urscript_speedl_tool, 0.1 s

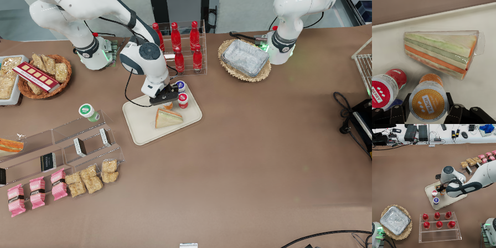R -135 861 488, 2 100 3, -97 3 -25, 55. Camera 949, -4 92 38, 100 4 0

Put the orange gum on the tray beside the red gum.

speedl(in_tool([0.000, 0.001, 0.025, 0.00, 0.02, -0.01]), a=5)
rq_move(209)
